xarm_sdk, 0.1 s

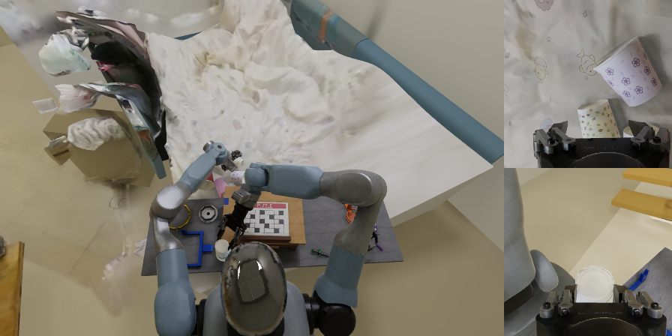R 254 105 280, -56 48 -68, 67 74 -2, 49. L 778 63 65, 45 -23 -86, -50 73 -46, 85. Camera -92 0 1296, 56 -2 -83, -5 -100 -2
right.set_servo_cartesian([254.1, 105.5, 280.4, -178.1, -47.4, 136.7])
right.set_gripper_position(399)
left.set_servo_cartesian([777.6, 63.3, 65.5, -151.9, 12.3, -139.0])
left.set_gripper_position(699)

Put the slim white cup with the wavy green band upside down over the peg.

right.set_servo_cartesian([251.8, 104.8, 263.1, -177.5, -47.1, 136.3])
right.set_gripper_position(348)
left.set_servo_cartesian([777.5, 63.1, 65.6, -151.9, 12.3, -138.9])
left.set_gripper_position(702)
